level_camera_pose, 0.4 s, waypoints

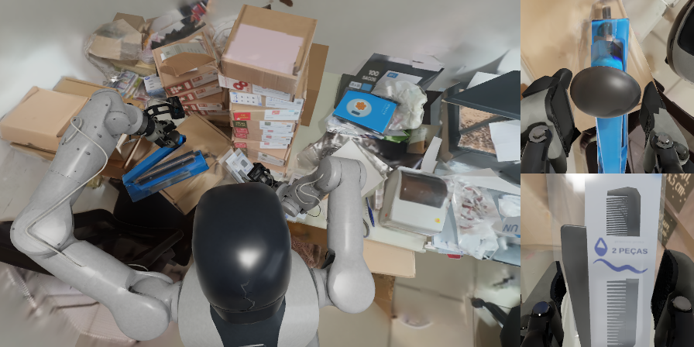R -63 1140 435, -74 29 60, 63 0 78, 70. L -302 857 449, 36 92 18, 43 0 -90, 49. Camera 1273, -1 94 35, 100 1 0
R484785359426529560563500578070 L425714362536592518543500410049

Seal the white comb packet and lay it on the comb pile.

R469764344448563557575502566055 L425714362536591518543500410030
